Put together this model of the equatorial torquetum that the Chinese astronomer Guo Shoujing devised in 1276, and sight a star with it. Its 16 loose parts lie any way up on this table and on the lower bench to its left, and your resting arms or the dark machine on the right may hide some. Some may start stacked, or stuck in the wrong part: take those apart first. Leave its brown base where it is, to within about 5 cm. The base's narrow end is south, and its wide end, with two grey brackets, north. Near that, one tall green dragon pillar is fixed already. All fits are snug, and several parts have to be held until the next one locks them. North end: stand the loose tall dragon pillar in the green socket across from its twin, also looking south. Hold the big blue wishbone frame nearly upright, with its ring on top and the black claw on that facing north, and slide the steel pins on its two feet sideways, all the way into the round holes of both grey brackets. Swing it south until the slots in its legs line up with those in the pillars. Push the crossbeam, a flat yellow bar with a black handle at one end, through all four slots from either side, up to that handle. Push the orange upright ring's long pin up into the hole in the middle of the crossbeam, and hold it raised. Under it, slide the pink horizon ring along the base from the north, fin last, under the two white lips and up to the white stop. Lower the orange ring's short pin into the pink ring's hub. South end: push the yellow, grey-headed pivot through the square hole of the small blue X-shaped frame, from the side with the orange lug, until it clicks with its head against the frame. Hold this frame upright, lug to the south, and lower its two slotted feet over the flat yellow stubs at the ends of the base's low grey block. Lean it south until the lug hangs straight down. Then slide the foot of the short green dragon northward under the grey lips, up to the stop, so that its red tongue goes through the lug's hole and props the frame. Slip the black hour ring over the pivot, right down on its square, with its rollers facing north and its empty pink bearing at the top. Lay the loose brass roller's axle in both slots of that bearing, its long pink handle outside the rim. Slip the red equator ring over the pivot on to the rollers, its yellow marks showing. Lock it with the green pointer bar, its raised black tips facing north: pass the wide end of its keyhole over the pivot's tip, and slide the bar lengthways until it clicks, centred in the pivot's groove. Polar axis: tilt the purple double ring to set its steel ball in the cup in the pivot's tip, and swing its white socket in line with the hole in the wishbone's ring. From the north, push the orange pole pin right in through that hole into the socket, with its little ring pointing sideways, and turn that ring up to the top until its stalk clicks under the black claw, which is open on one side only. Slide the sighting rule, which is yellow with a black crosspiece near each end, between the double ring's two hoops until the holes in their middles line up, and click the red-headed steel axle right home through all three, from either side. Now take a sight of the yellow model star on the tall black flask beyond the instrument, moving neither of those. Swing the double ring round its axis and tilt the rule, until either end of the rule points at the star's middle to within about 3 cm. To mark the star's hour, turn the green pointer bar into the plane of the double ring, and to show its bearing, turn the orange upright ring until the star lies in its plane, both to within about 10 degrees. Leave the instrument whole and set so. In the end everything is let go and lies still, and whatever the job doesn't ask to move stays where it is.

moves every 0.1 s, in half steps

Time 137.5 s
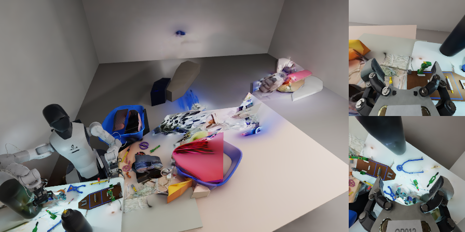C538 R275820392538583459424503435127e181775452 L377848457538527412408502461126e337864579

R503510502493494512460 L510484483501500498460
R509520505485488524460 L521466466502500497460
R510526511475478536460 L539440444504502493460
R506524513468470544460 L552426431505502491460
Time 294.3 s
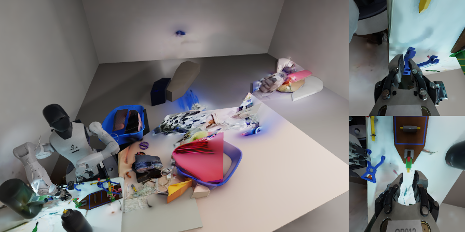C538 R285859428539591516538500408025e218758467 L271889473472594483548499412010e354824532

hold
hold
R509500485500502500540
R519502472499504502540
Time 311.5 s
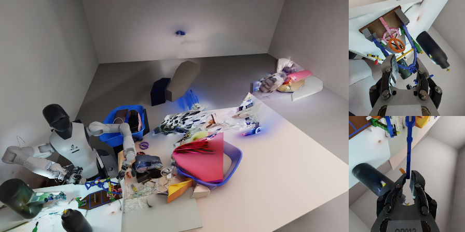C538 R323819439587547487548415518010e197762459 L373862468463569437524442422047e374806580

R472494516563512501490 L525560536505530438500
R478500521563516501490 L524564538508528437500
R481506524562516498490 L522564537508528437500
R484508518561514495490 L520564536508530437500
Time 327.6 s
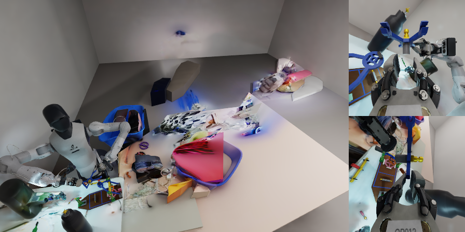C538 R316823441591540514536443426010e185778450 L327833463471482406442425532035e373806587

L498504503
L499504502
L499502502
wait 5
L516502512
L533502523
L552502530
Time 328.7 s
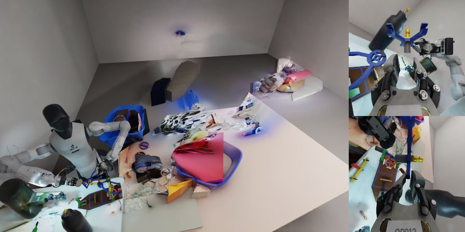C538 R316823441591540514536443426010e185777450 L331834466470482406443424532035e372805591

L559502534
R479506499486498503490 L550500526
R460512497473496507490 L538498518
R445512490458494512490 L518498509
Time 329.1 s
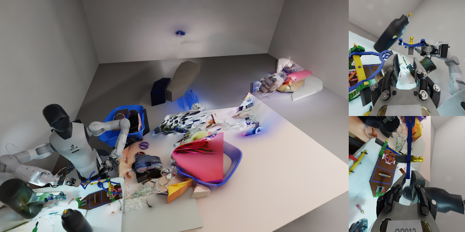C538 R311824441589544510540435435010e182776452 L339834471471483406443425532035e371803597

R442510483446492516490 L511498502
R447510479443494517490
R453510481443494517490
R459516482440496517490
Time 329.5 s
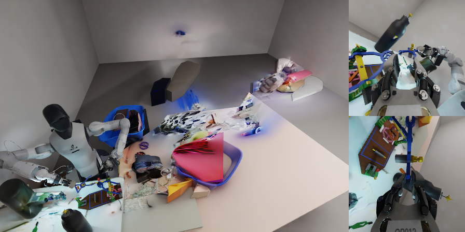C538 R301827437583555492551420469010e176772457 L339834471471483406442425532035e371803598

R465518484437498518490
R479528492436500520490
R490534496436502520490
R510546506437506522490
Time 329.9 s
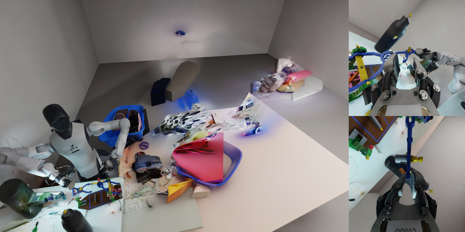C538 R298833435575556464561421505010e183765461 L339834471471483406442425532035e371803598

R525556513439512524490
R552570530441514527490
R570580538443516528490
R587580549449514537490
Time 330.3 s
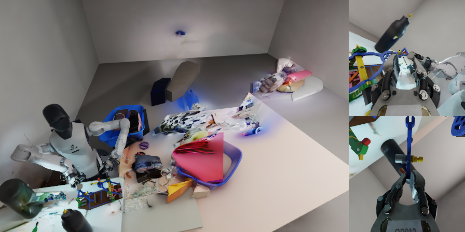C538 R308847438557547433577442526010e218761465 L339834471471483406442425532035e371803598

R590580553455516543490
R574552555470506552490
R553534556487500560490
R526500537499494551490e525510517
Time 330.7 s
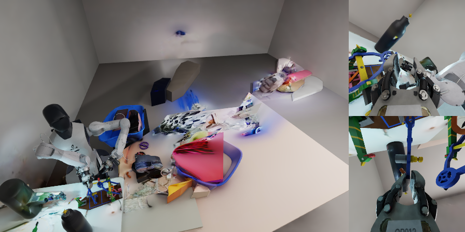C538 R320858449535552422594482530010e245768476 L339834471471483406442425532035e371803598

R511488532506486544490e493498493
R496492518509488531490
R493496515506490520490
R495496504504496509490
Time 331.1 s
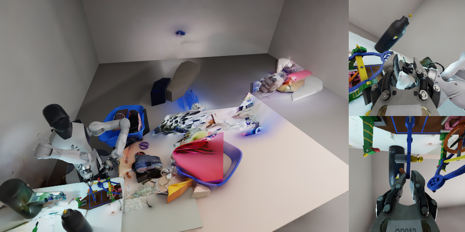C538 R319857453529563428593500537010e244767475 L339834471471483406442425532035e371803598

R499496502
R500496500
hold
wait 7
R497504505496500500490
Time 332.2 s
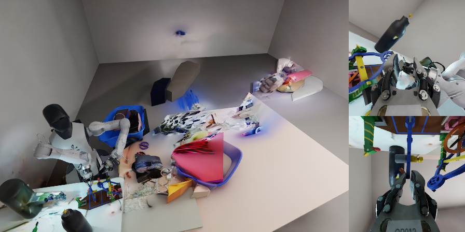C538 R319857453529563428593500537010e244767475 L339834471471483406442425532035e371803598

R494510510490500496490
R491516515489500495490
R489516514489500498490
R493512507494500499490
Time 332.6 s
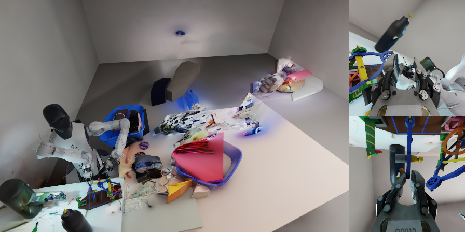C538 R318859456530557424593500537010e247768478 L339834471471483406442425532035e371803598

R497510501
R499510497e501518479
R498512499e501520475
R501510498
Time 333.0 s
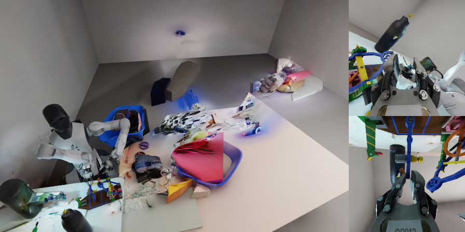C538 R318861455530556423593500536010e247770476 L339834471471483406442425532035e371803598

R503506495
R505504491502500501490
R502506492503500502490
R502506492505500503490
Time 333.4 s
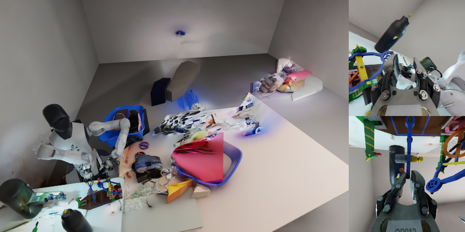C538 R318861454530558424593500537010e247771475 L339834471471483406442425532035e371803598

R501506491
R504506490506500501490
R505508489510500504490
R501504491506502501490
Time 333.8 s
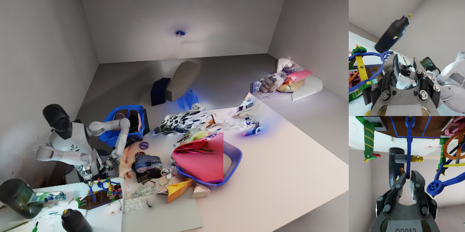C538 R319862453529562427593500537010e245771472 L339834471471483406442425532035e371803598

hold
hold
hold
R501504498502500501490
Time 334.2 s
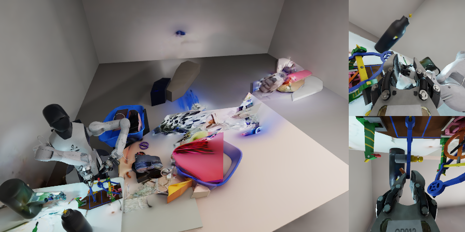C538 R319862453529562427593500537010e245772472 L339834471471483406442425532035e371803598

R503506495503500502490
R500508496
R499508497
R501510498e507496511
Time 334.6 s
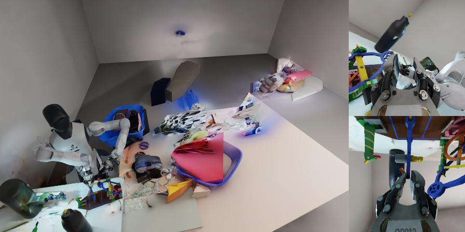C538 R319863452529563428593500537010e245772471 L339834471471483406442425532035e371803598

R501512498e508496514
R499506497
hold
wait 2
R489500495505500491490
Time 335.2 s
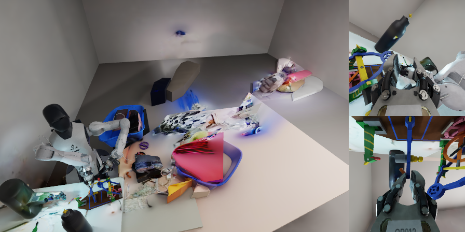C538 R319864452529563428593500537010e246772473 L339834471471483406442425532035e371803598

R479500492509500482490
R472502488509500477490
R473504491508500479490
R473506491508500479490
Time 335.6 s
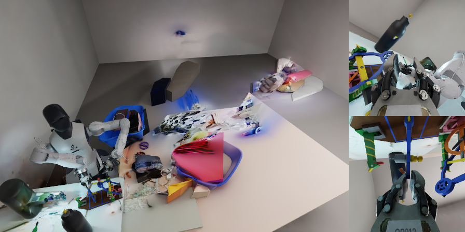C538 R315864450539562433591482537010e238771466 L339834471471483406442425532035e371803598

R472506488508500479490
R472508488511500478490
R472510488511500478490
R473512491509502477490
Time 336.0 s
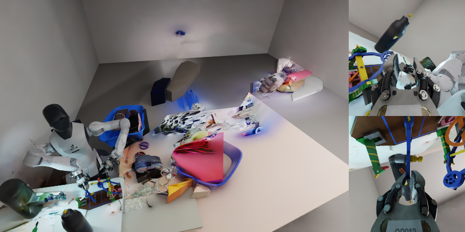C538 R310865448550560437587465535010e230772459 L339834471471483406442425532035e371803598

R473512491508502479490
R483510494505500489490
R485510493506500490490
R484510495506500487490
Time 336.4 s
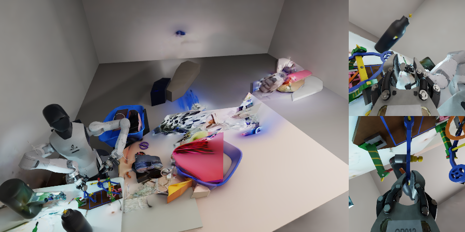C538 R307866447555557439583456534010e225774456 L339834471471483406442425532035e371803598

R484510495506502487490
R490508496504502493490
R490508496504500493490
R489510495505500491490
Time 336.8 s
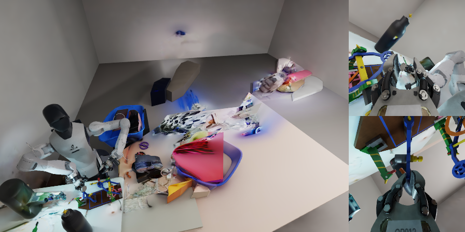C538 R304867446560554441579448532010e222776453 L339834471471483406442425532035e371803598

R488510497506500490490
R488510497506500490490
R492508498503502495490
R496506500
